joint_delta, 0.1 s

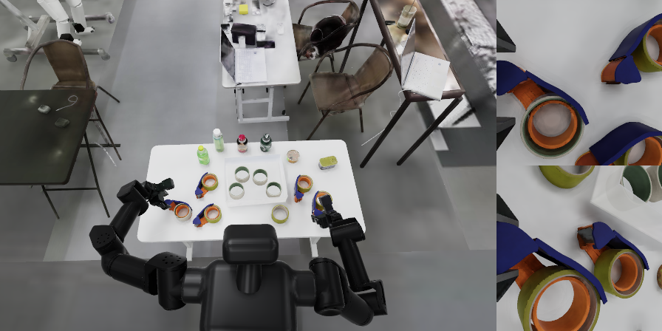R joints 12 -37 -3 -117 -20 63 22, 395 -329 88, 50 25 -83, 42 -91 -2, 44. L joints -41 65 -60 -74 14 14 -58, 449 446 100, 13 -30 -95, -94 -35 -2, 66. Camera -100 -17 1474, 49 3 -87, 3 -100 -2

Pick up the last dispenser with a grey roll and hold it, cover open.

R507508507517511473492456 L492490498531493483486499
